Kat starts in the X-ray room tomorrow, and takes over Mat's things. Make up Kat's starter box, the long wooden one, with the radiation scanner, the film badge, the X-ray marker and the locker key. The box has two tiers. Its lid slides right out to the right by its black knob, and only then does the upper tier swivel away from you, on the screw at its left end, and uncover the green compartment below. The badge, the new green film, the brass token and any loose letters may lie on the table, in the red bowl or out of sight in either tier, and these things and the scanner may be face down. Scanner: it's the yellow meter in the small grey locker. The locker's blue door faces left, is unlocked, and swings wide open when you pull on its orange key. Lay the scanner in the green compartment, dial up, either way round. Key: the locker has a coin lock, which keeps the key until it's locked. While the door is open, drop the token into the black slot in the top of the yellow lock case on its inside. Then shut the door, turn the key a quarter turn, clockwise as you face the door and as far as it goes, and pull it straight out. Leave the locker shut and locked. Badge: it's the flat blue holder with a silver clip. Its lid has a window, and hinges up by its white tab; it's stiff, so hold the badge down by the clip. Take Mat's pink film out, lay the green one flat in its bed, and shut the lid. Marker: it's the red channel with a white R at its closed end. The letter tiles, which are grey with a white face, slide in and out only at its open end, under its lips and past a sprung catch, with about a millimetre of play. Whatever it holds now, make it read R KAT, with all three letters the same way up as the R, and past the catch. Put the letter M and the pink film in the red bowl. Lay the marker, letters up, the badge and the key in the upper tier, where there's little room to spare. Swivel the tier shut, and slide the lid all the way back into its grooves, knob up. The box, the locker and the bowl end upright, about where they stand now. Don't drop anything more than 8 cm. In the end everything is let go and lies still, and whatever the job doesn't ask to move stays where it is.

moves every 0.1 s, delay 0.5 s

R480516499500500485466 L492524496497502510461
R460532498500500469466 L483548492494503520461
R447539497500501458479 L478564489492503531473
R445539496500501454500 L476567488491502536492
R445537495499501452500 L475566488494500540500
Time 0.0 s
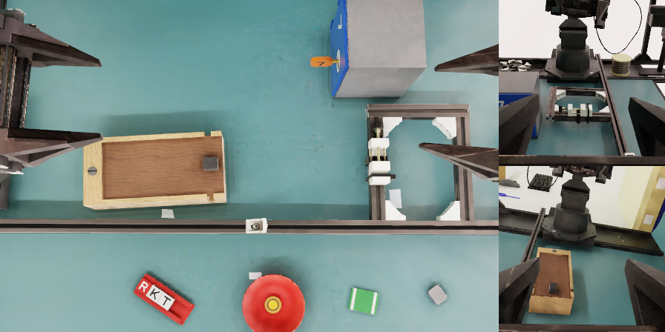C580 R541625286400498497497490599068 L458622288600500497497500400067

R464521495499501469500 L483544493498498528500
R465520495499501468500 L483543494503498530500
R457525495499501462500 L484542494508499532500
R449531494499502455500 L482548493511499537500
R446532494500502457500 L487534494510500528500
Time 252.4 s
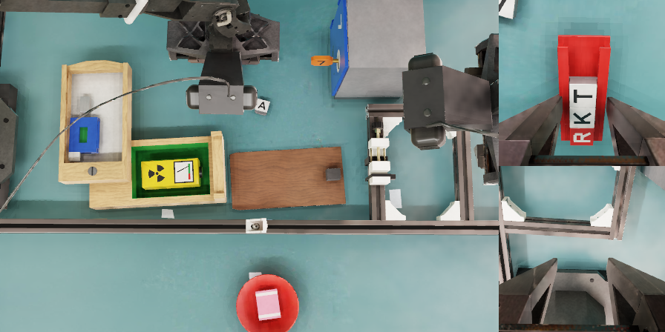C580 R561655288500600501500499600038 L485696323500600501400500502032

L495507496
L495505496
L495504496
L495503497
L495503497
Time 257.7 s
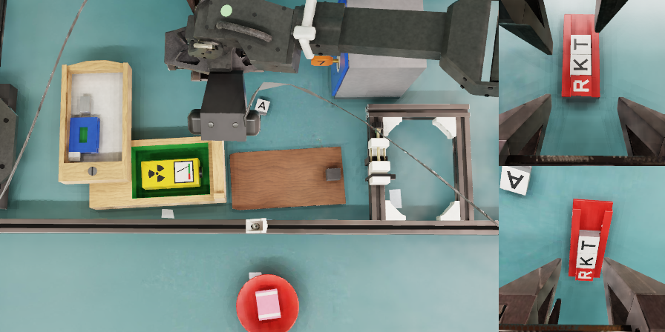C580 R485691321502599514400502501031 L484692334498569428400500502049

R498489502
R498490502
R498490502
R498491501
R499494500
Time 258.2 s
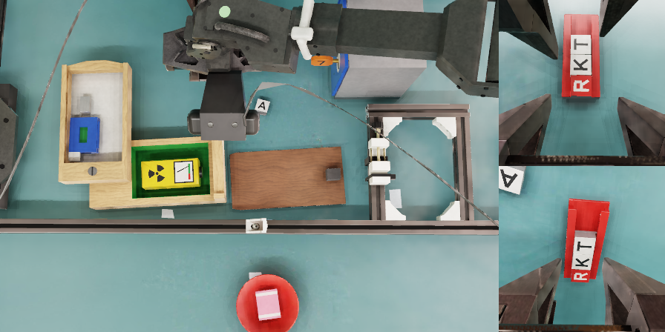C580 R484691321501599514400501500031 L484692334498569428400500502049

R500497500
hold
hold
hold
hold
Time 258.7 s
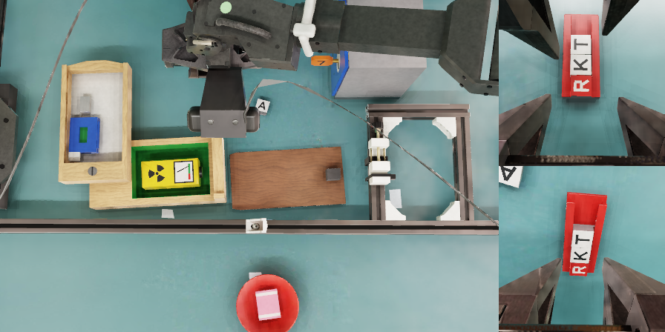C580 R484689321500599514400500500031 L484692334498569428400500502049

L501507501495500500500
L501512503491500500500
L499515503491499501500
L498516500494499501500
L499515496496499501500
L500512496497499501500
L499512494
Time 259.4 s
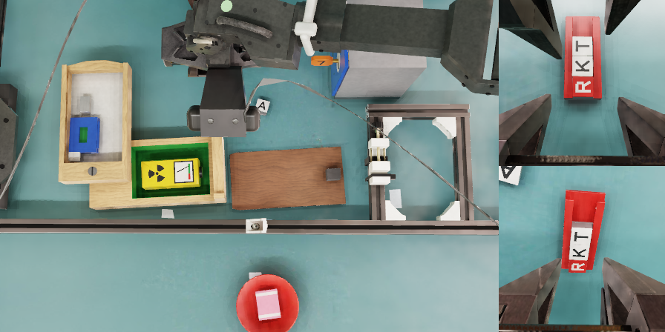C580 R484688321499599515400499500031 L484692334498566425400501503049

L499511492
L498513490
L497513489
L497513488
L498511490
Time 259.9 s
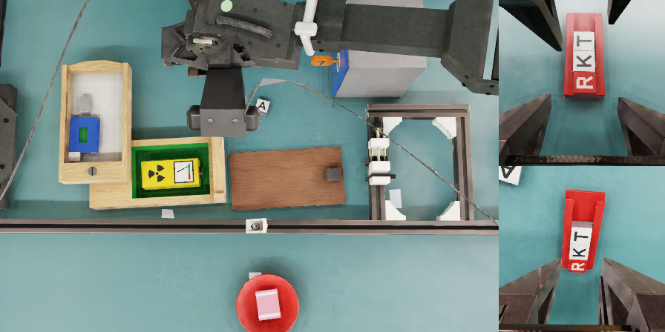C580 R484688321499599515400499500031 L484695334499563422400501502049

L498509492
L498507494
L498507494
L497507493
L497506494
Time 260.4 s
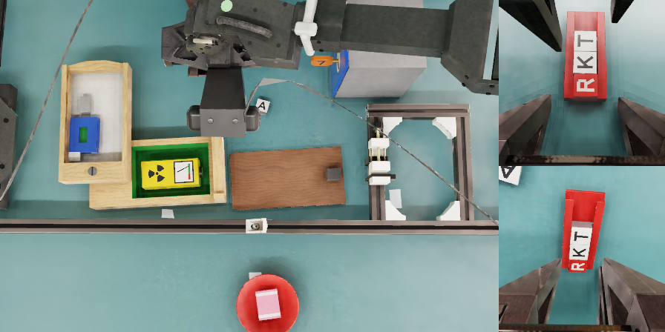C580 R484688321499599515400499500031 L484697333500563422400501501049

L498506495
L499504497
L499503498
L499502499
hold
hold
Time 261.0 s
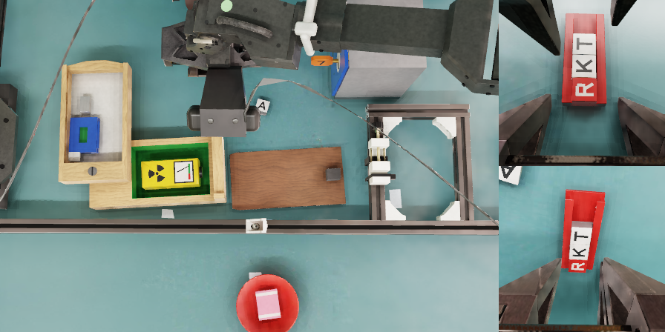C580 R484688321499599515400499500031 L484698332499562421400500501049

hold
L500500501500500500460
L500500500500501500460
L500501501500500500463
L500500501501500500468
L500500500501500500468
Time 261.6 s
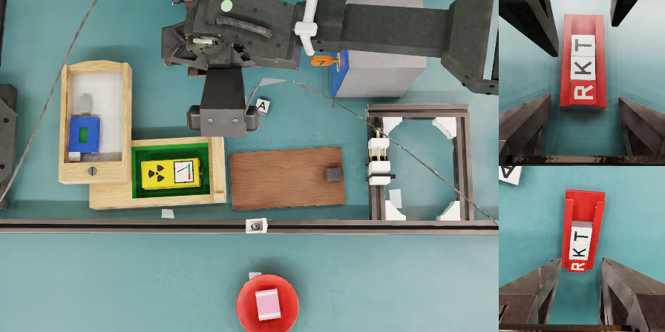C580 R484688321499599515400499500031 L484699331499561421400500502049

L500500501501500500468
L500501501
L500502501
L500504500
L500505500
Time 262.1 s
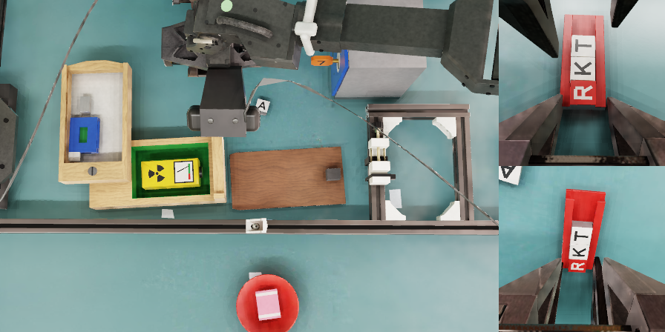C580 R484688321499599515400499500031 L484699331499561421400500502032

L500505500
L500505500
L500504501
L500505500
L500505501
L500504501
L500505501
L500505501
L500505501
L500505500
R500506496500501499500 L500505500
R499511492 L500504501
R499512491500501499500 L500505501
R499515493 L500505500
R500517495 L500505500
R500519498 L500505500
R501519499 L500505501
R502520499 L499505501
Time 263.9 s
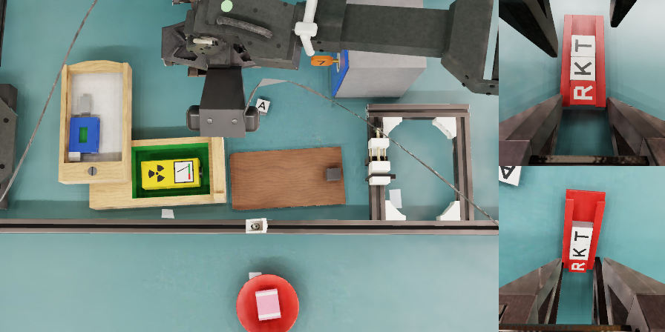C580 R484688321499599515400499501031 L484699331499561421400500502032

R502520499 L500504501
R502522499 L500505500
R502519499 L500504500
R502516499 L500504501
R503515499 L500505501
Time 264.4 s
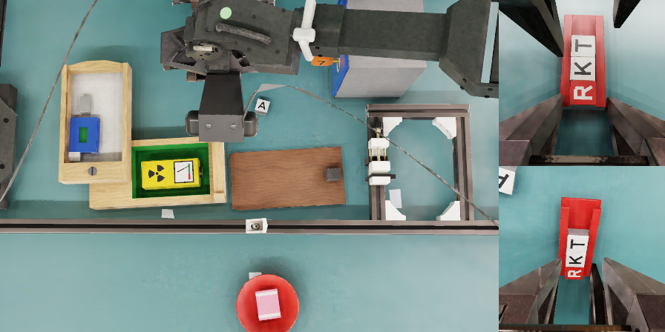C580 R483690320498599515400498501031 L484699331499561421400500502032

R502514498 L500504501
R502513499 L499505501
R502513499 L500504501
R502510499 L500504501
R501506500 L500505501
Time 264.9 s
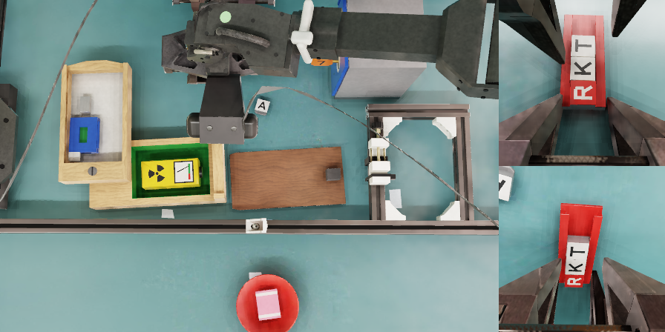C580 R483692320498599515400498501031 L484699331499561421400500502032

R500502500 L500505500
L500505500
L500505501
L500504501
L499505501
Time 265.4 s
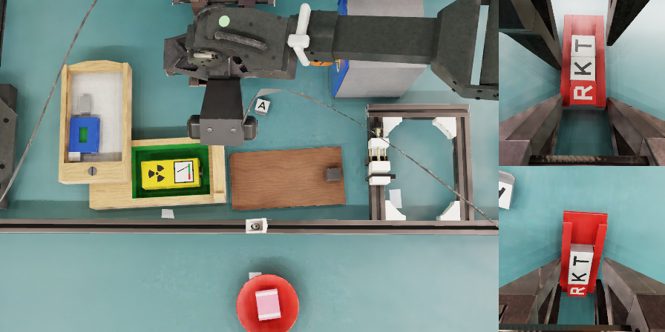C580 R484696320500599515400500501031 L484699331499561421400500502032

R500502500 L500504501
R499504500 L500505501
R499507500 L500505500
R501509500 L500504501
R501507501 L500504501
R502504501 L500505500
R503503500499500499469 L500504501
R502502500499500500469 L500505501
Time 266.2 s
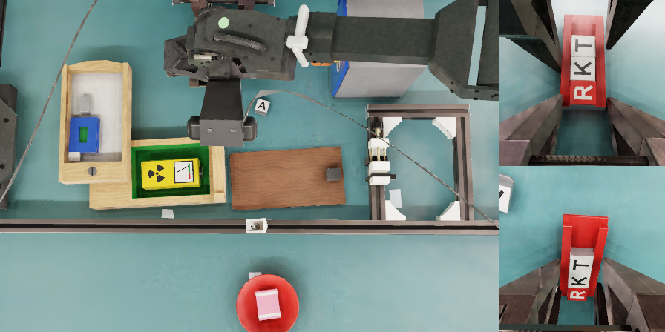C580 R484697320500599515400500501031 L484699331499561421400500502032

R501503499499500500483 L500505500
R501503499500500500484 L500505501
R501502500500500500484 L500504500
R501502500500500500484 L500505500
R502502500 L500505501
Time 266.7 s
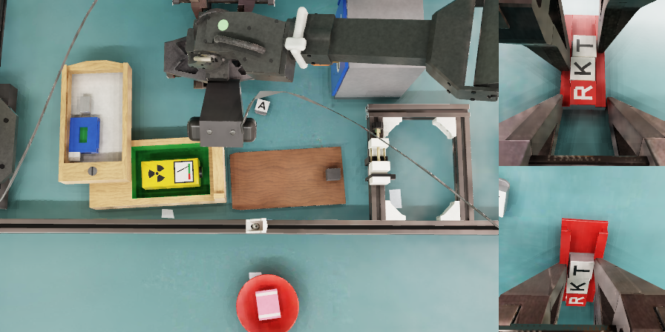C580 R483698320500599515400500501017 L484699331499561421400500502032

L500505500
R501502500 L500505500
R502502500 L500504501
R502502501 L500504500
R501502500 L500504500
R501502501 L500505500
R501502500 L500505501
R501500496 L500505500
R501498491 L500505501
R501498485 L500505500
R501496478 L500505500
R501497472 L500505501
R500496470 L500504501
R500497472 L499505501
R500497480 L500505501
R500496482 L500504501
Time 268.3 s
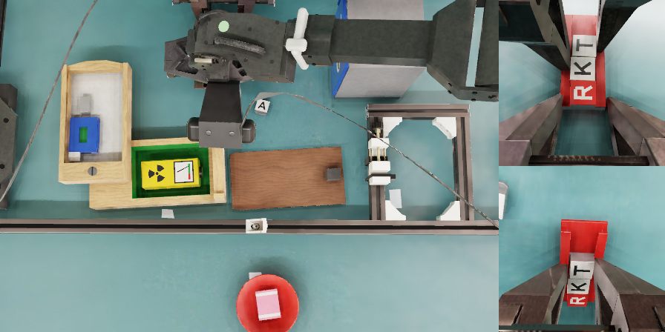C580 R483698320500599515400499504017 L484699331499561421400500502032

R500496481 L500505501
R500496480 L500505501
R499495480 L499505501
R500496481 L500505501
R500496482 L500505501
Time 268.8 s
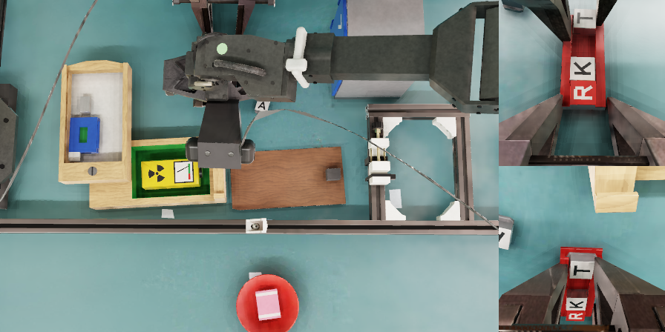C580 R483698314500599516400499503017 L484699331499561421400500502032

R500496485 L500504501
R500496489 L500504501
R500495492 L500505501
R501495494 L500505501
R501495496 L500504501
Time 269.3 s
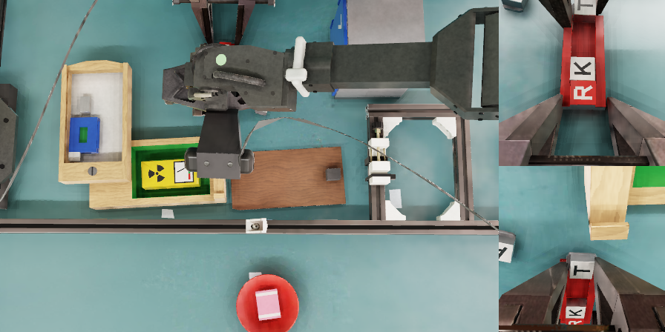C580 R483698310500599516400500503017 L484699331499561421400500502032

R500495499 L499505501
R499494500 L500504501
R499495500 L500505501
R499495501 L500504501
R499497501 L499505501
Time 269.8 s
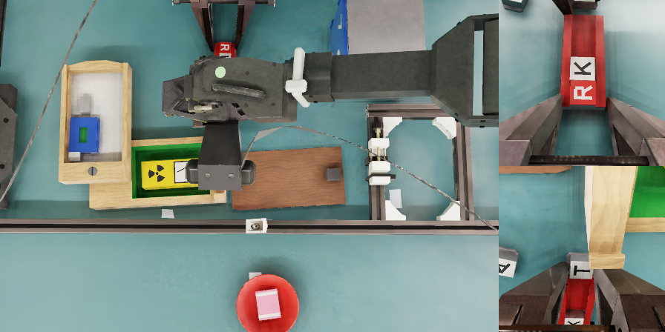C580 R483698307501599515400500501017 L484699331499561421400500502032

L500505500
L500505501
L499505501
L500505501
L500504501
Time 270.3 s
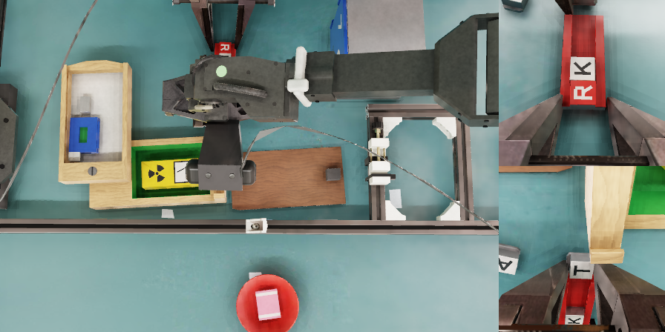C580 R483697307500599515400500502017 L484699331499561421400500502032

L500504500
L500505501
R500495501 L500505501
R500489500 L499505501
R504479498 L500505501
R509473496500501501490 L499505501
R522477492500502501490 L500505501
R534487488500503499490 L500505501
R537493486500502499490 L500504501
R528498489 L500505501
R523505492500501499490 L499504501
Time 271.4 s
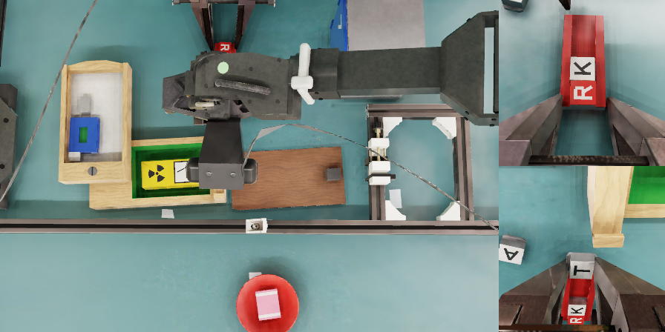C580 R485691306499599515400499502017 L484699331499561421400500502032

R522511493500502499490 L500505501
R521513493 L501504501
R518511494 L500504501
R514510494500501499490 L500504501
R512510496 L499505501
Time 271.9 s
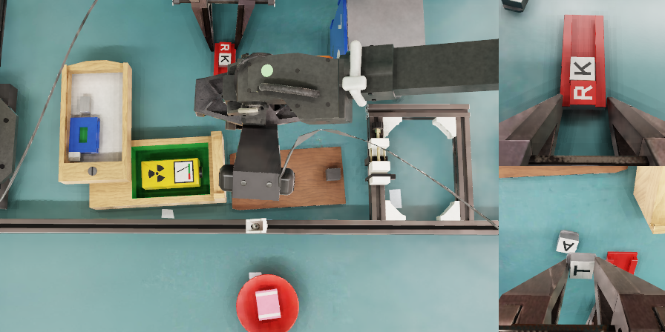C580 R497686302500599514400499506017 L484699331499561421400500502032

R508508497 L500504501
R507509497 L500504501
R507510497 L500504501
R507511497 L500504501
R507512497 L500505501
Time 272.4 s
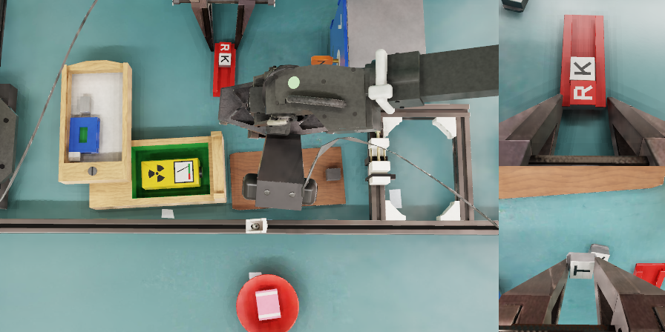C580 R504689300500599514400499509017 L484699331499561421400500502032

R506510498 L500504501
R505509498 L500505501
R503506499 L500505501
R503506499 L500504501
R503506499 L500504501
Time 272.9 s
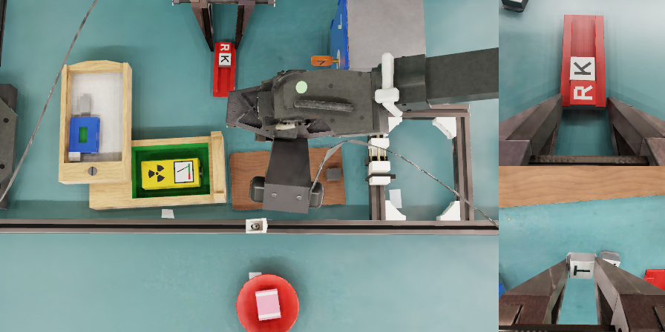C580 R506691299500599514400499509017 L484699331499561421400500502032

R503506499 L500504501
R503505499 L500505501
R502504499 L499504501
R501504500 L500504501
R501504500 L500505501
R501503500 L500504501
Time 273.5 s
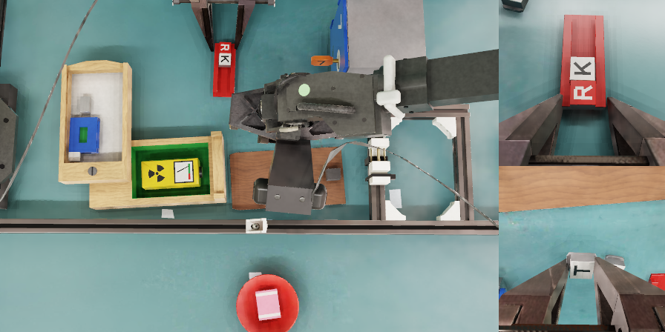C580 R506692299500599514400499509017 L484699331499561421400500502032

R501503500 L500504501
R501503500 L500504501
R500503500 L499505501
R501502500 L499505501
L500505501
L500504501
L500504501
R500504501501501500490 L500504501
R500508500 L500505501
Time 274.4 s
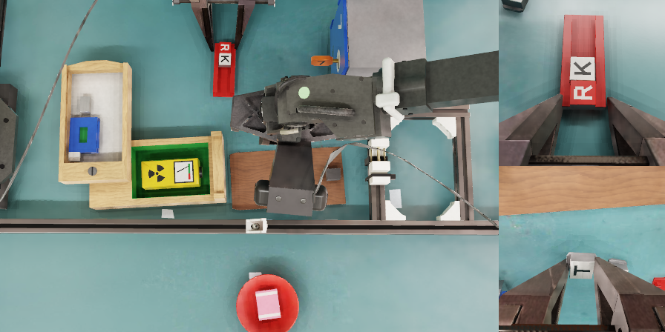C580 R507693299501599514400500508017 L484699331499561421400500502032

R500510500 L500504501
R501509500 L500505501
R501507500 L500504501
R500507501 L500504501
R499508501 L500504501
R500506501 L499505501
R500503501 L500504501
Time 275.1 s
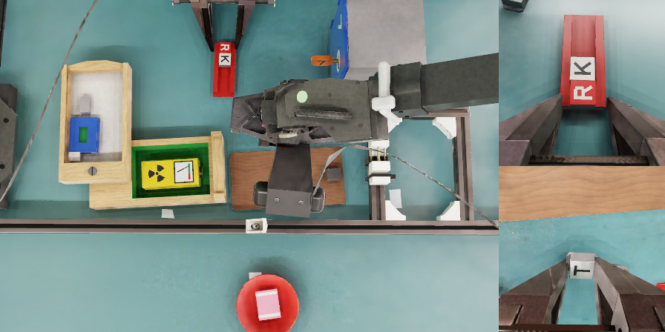C580 R507695299501599515400500509017 L484699331499561421400500502032

L500505501
L499505501
L500505500
L499505501
L500504501
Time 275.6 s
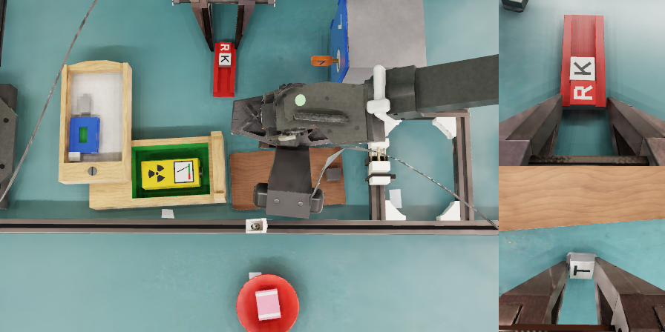C580 R507698299501599515400500509017 L484699331499561421400500502032

L500504501
L500505500
L500505500
L500505501
R500500500500500501514 L500505501
R500500499500500501510 L500504501
R500499500500500500508 L500505501
L500504501
L500504501
L500504501
R499498500 L500504501
L499505501
R499498500 L500504502
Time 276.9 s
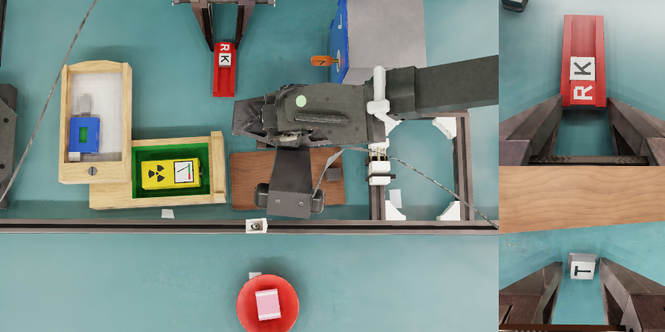C580 R507698299501599515400500509026 L484699331499561421400500502032

L500504501
L500504501
L500504501
L500505500
L500504501
L500505500
R498499499 L499505501
L499505501
L500505501
L499505501
L499505501
R500492500 L500504501
R500483500 L500504501
R493477508496505501500 L499505501
R485475516493510502500 L500505500
R484482520492511502509 L499505501
R488490519494509502509 L500504501
R493499512495506501505 L500505500
R495502507496504500500 L500504501
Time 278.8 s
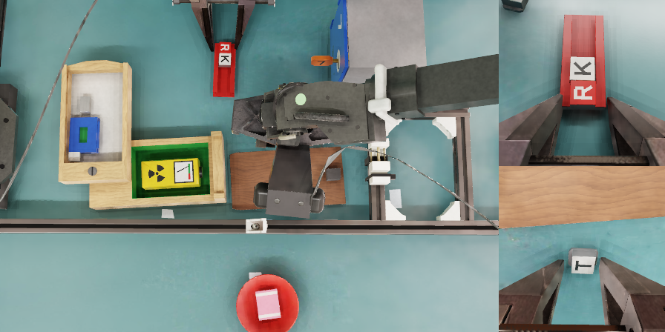C580 R506695298502599514400500510026 L484699331499561421400500502032

R495503506496503499500 L500504501
R496503508496504499500 L500504501
R496503509497504499500 L500504501
R497503508497504500500 L500504501
R499504505498502499500 L500504501
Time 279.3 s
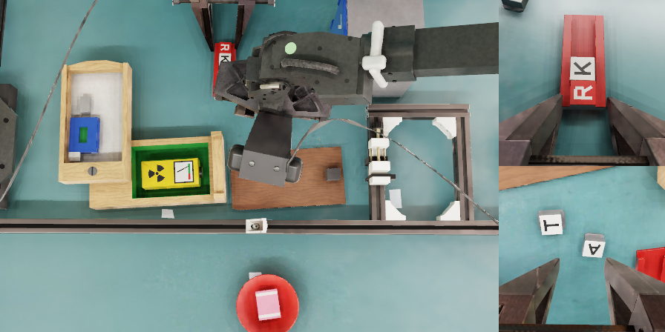C580 R501689304499600505402498521034 L484699331499561421400500502032

R500504503 L500504501
R500504502 L500504501
R501505502 L499505501
R501504502 L500504501
R500503501 L500504501
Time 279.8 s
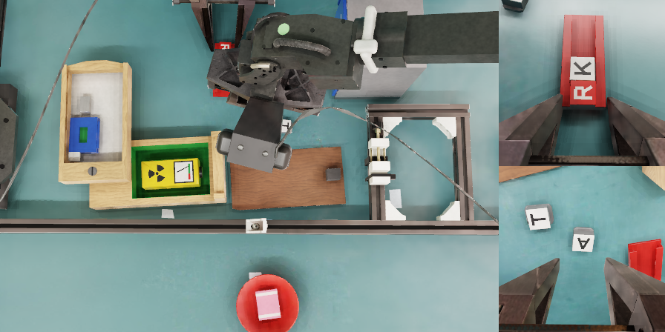C580 R499688307499600501403499525034 L484699331499561421400500502032

R500502501 L500504501
L500504501
L499505501
L499505501
R499508499 L499505501
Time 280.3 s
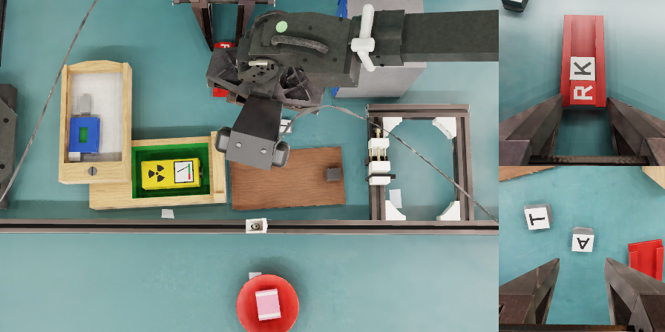C580 R499689307500600501403499525034 L484699331499561421400500502032

R497514498 L500505501
R497515498 L500505501
R498513498 L500505500
R499511498 L500504501
R500511498 L500504501
R501510498 L500504501
R502508497 L500505501
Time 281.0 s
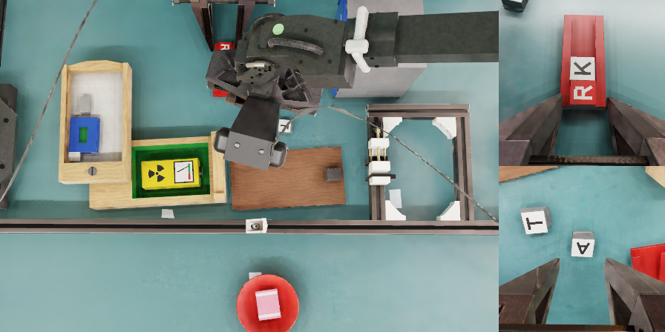C580 R499693307500600500403500526034 L484699331499561421400500502032

R503509497 L500505501
R504511496 L500504501
R504510497 L500505500
R504507497 L500504501
R504505496 L500504501
